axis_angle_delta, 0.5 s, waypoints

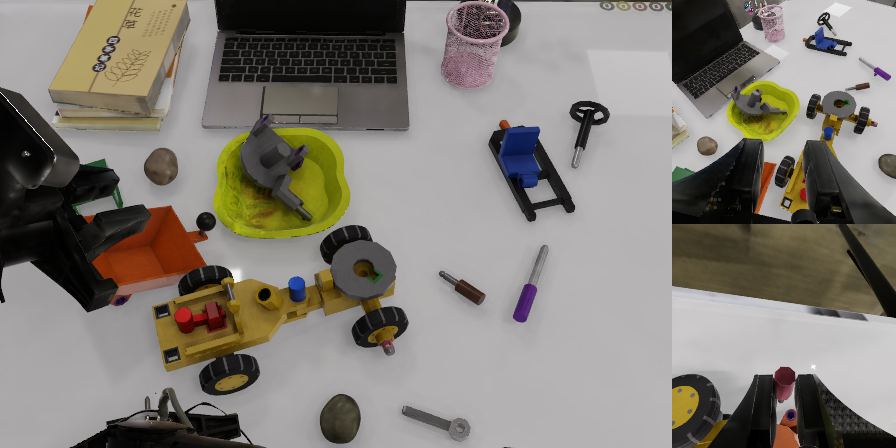R 212 143 59, 39 25 -88, -26 95 16, 11. L 328 135 286, 61 -55 -57, -74 -65 -16, 24. Camera 6 -37 726, 56 -1 -83, -1 -100 0

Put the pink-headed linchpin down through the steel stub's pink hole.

right position: -0.5 -0.6 1.2; rotation: 0.60 0.49 -0.63 25.2; gripper: 0.0
left position: 0.0 0.0 0.0; rotation: 0.51 -0.34 -0.79 0.1; gripper: 2.4
